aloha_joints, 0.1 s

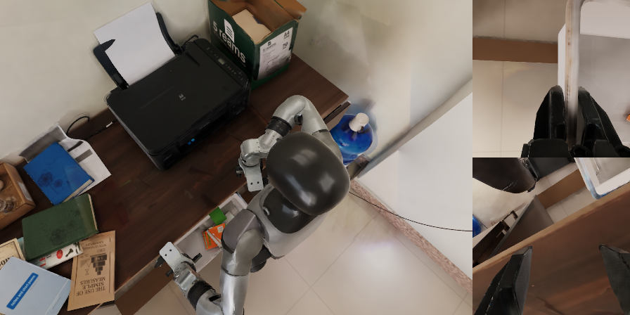R joints -85 -35 87 -37 -6 44 73, 167 -22 64, -2 0 -100, 41 91 -1, 56. L joints 39 45 14 -7 -47 33 -12, 89 308 -69, 44 -6 -90, 12 -98 13, 7. Camera -69 200 896, 34 -25 -91, -58 -81 0
[0.672, 0.779, 0.245, -0.122, -0.824, 0.568, -0.217, 0.08, -1.483, -0.617, 1.515, -0.654, -0.102, 0.775, 1.281, 0.69]

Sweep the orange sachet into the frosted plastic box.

[0.657, 0.828, 0.285, -0.036, -0.837, 0.570, -0.280, 0.00, -1.483, -0.617, 1.515, -0.654, -0.102, 0.775, 1.281, 0.69]
